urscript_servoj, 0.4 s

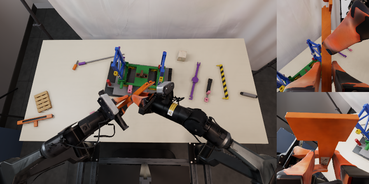R joints 54 63 -59 28 18 19, 192 22 394, 46 85 -28, 52 -51 -69, 32. L joints -50 52 -51 17 26 -9, 181 56 372, 61 -72 -34, -79 -59 -18, 16. Camera 2 -3 980, 33 3 -94, 2 -100 -3
servoj([0.9503, 1.0947, -1.0241, 0.4838, 0.3178, 0.3302]) # right
rq_move(173) # right
servoj([-0.8795, 0.9083, -0.8846, 0.3039, 0.4537, -0.1624]) # left
rq_move(215) # left

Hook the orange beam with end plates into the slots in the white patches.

servoj([0.9356, 1.0695, -1.0154, 0.4769, 0.3507, 0.3296]) # right
servoj([-0.8780, 0.9045, -0.8858, 0.3055, 0.4525, -0.1691]) # left
rq_move(255) # left
